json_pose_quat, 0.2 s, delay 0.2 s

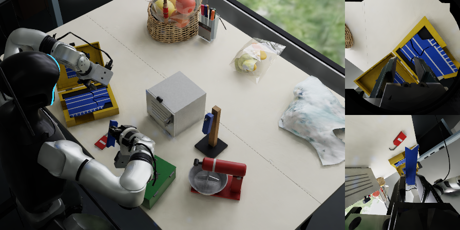R 214 -36 129, 3 89 -46, -84 27 47, 20. L 297 185 98, 39 8 -92, -84 -38 -39, 38. Camera -203 -794 1200, 42 49 -76, 77 -64 0
{"right": {"position": [0.214, -0.036, 0.129], "rotation": [0.261, -0.403, 0.752, 0.451], "gripper": 0.020}, "left": {"position": [0.297, 0.185, 0.098], "rotation": [0.142, -0.817, 0.540, -0.145], "gripper": 0.038}}

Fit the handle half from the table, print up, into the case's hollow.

{"right": {"position": [0.221, -0.037, 0.175], "rotation": [0.375, -0.319, 0.608, 0.623], "gripper": 0.008}, "left": {"position": [0.289, 0.163, 0.111], "rotation": [0.200, -0.632, 0.698, -0.270], "gripper": 0.037}}
